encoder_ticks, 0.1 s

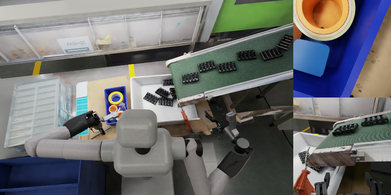R joints -48 16 71 -121 39 20 66, 263 -426 274, 90 36 -24, 37 -93 0, 70. L joints -90 86 128 -128 -45 59 -18, 224 310 22, 0 0 -100, -85 -52 0, 17. Camera -179 -27 1287, 48 1 -88, -2 -100 -2
1504,2233,2852,674,2494,2280,2800,70,1019,3024,3505,589,1537,2721,1845,17

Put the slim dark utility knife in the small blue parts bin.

1504,2233,2852,674,2494,2280,2800,70,1021,3030,3507,581,1538,2722,1851,0
